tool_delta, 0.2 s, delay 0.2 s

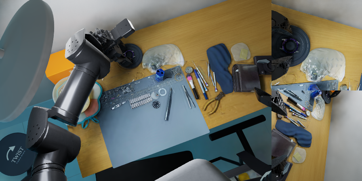R 443 806 262, -45 60 66, 83 2 55, 92. L -31 933 413, 45 86 22, 44 0 -90, 52. Camera 960, 0 96 27, 100 0 0

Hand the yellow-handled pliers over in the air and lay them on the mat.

L504499490500500500502
